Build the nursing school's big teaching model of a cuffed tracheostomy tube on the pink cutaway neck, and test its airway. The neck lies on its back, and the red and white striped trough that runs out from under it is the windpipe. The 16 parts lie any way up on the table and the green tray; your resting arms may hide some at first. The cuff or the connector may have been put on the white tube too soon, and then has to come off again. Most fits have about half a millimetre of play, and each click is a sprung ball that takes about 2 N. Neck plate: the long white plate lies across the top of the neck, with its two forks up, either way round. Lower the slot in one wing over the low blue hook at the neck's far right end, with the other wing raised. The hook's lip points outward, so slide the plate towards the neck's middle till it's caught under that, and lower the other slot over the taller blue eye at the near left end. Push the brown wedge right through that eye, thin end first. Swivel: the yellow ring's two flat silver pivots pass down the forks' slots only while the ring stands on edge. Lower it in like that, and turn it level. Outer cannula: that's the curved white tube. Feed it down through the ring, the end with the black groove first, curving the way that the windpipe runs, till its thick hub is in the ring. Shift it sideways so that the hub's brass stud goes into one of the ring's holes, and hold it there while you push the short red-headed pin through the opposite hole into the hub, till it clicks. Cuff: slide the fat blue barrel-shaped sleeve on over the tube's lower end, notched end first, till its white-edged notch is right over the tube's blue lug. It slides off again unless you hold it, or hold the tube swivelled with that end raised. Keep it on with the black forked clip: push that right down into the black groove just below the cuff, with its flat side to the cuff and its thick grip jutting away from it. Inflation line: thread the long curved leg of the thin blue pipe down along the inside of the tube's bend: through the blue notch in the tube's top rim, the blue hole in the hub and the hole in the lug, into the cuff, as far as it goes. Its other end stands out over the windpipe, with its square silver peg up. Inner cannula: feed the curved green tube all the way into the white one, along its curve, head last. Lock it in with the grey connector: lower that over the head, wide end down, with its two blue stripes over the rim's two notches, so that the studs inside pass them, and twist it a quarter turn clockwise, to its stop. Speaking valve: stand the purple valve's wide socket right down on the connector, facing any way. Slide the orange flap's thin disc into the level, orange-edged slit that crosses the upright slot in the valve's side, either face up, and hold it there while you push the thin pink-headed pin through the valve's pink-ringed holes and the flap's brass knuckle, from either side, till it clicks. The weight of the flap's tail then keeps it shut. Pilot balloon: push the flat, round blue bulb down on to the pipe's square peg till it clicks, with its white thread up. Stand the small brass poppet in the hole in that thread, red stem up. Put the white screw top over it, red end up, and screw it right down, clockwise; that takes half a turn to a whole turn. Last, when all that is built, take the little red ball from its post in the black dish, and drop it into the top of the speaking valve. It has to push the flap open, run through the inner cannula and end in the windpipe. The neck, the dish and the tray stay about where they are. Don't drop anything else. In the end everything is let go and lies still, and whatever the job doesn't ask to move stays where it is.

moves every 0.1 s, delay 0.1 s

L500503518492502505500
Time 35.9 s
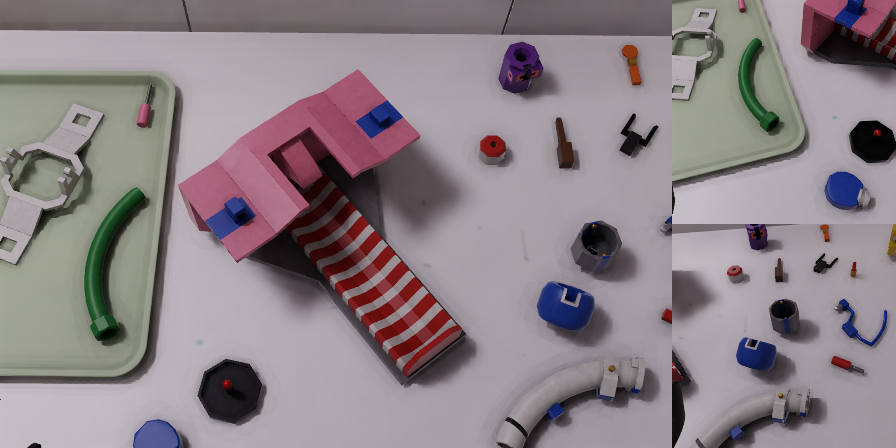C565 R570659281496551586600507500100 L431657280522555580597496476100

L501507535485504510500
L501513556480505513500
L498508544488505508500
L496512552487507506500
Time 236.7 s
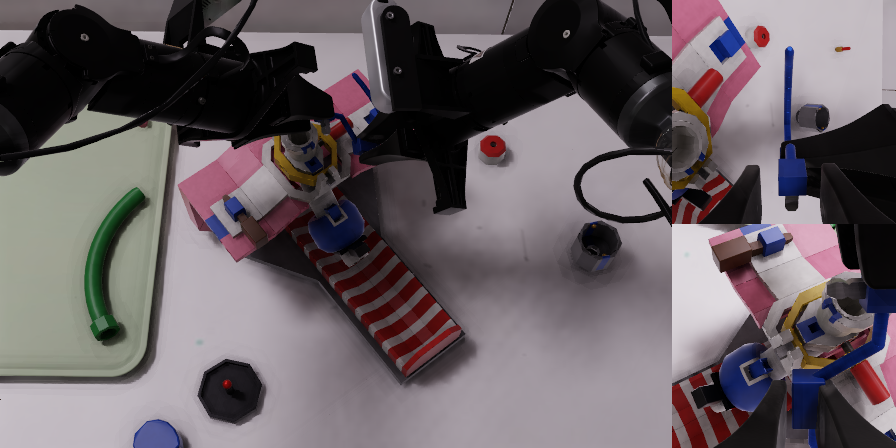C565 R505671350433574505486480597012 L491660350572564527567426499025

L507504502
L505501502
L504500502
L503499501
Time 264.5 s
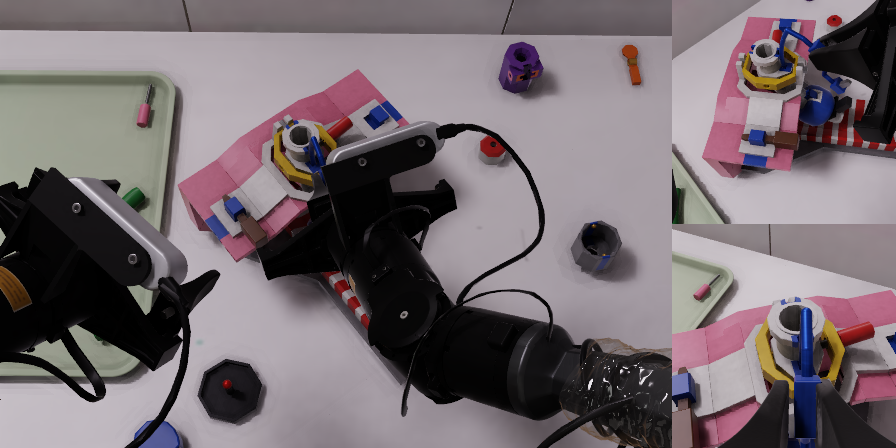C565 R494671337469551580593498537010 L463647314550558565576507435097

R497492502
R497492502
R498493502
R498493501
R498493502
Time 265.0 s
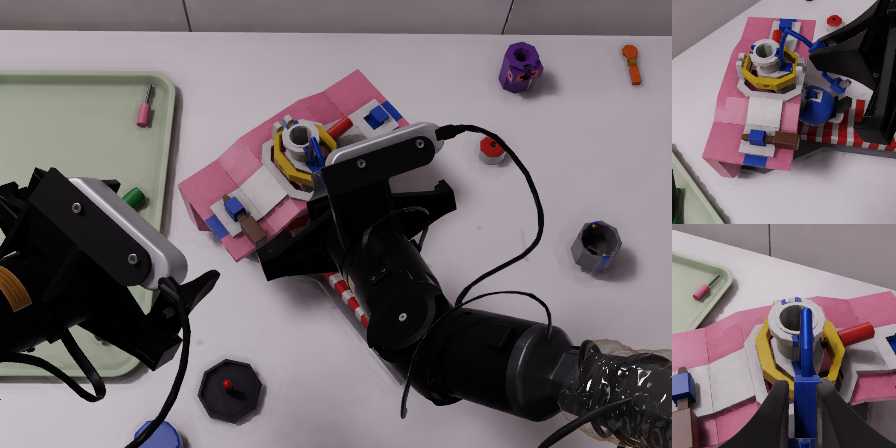C565 R494671337469551581593497537010 L463647314550558565576507435097

R498494502
R498494501
R499495501
R499496501
R499497501
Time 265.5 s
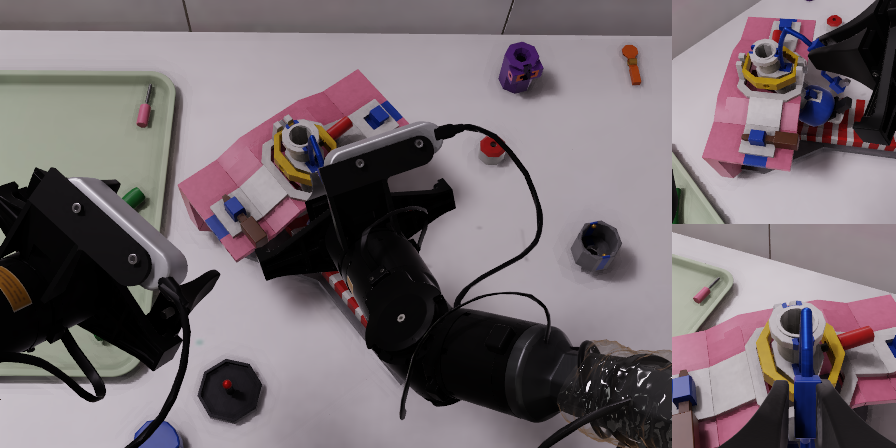C565 R494671337469550581593497537010 L463647314550558565576507435097

R499497501
R499498501
R499498500
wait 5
R501501501499501500490
R501501501498501500490
R501502501496501499490
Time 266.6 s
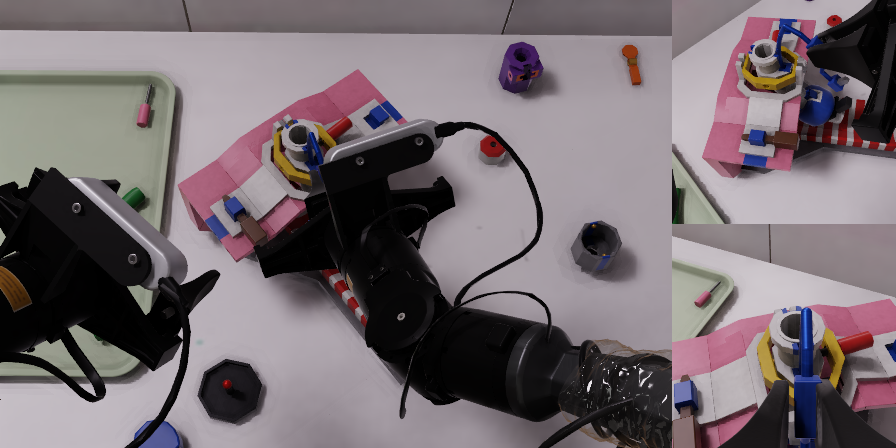C565 R494670337469549581593497537010 L463647314550558565576507435097

R501504501495500498490
R500505501494499497490
R500507500493499497490
R499508499493499497490
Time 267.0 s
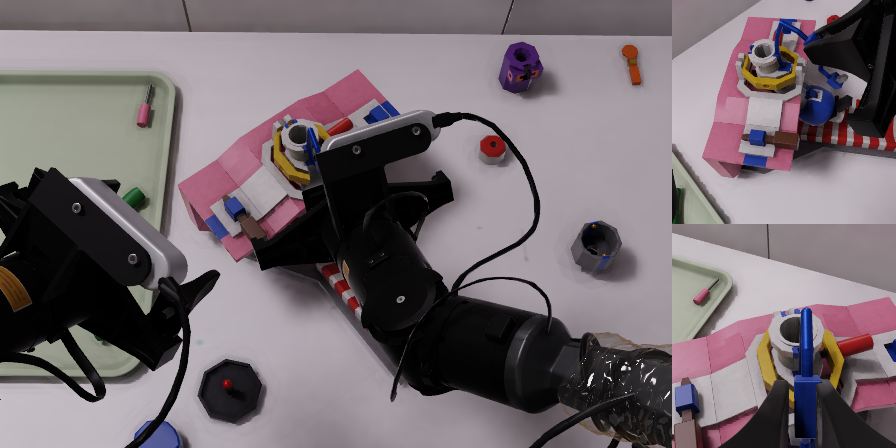C565 R494669338470553580593498536010 L463647314550558565576507435097

R499510499493499497490
R500511499492499497490
R500513499492499496490
R500514499491499496490
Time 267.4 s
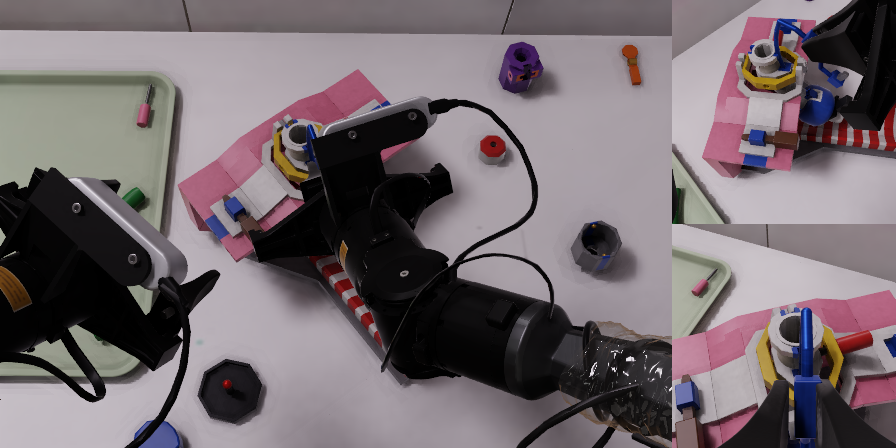C565 R494668338472557577593498536010 L463647314550558565576507435097

R500515499491499496490
R500517499490499495490
R501519498490499495490
R501520498490498495490
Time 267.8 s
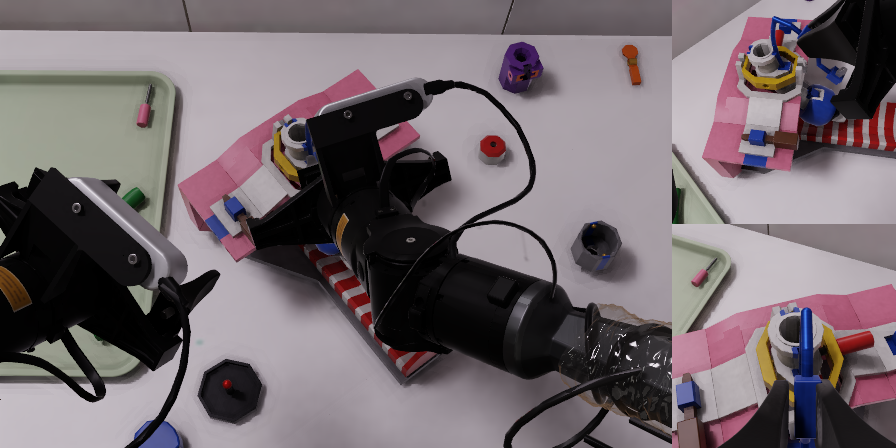C565 R493667339472562573593499536010 L463647314550558565576507435097

R502522497490496495490
R503523497489494494490
R503525497489492494490
R503525495490494495490
